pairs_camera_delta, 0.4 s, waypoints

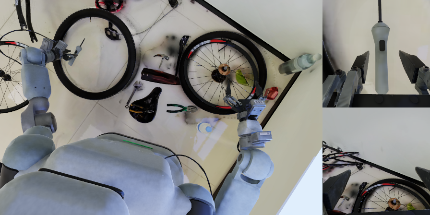R 297 -99 689, 1 -94 33, 100 1 1, 101. L -549 -338 1165, 23 -33 92, 86 52 -3, 49. Camera 1204, 1 -5 -100

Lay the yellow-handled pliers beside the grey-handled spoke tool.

L: position x=+24 y=+14 z=-42 rotation rx=-0.1 ry=-0.6 rz=+6.6 grip=+2
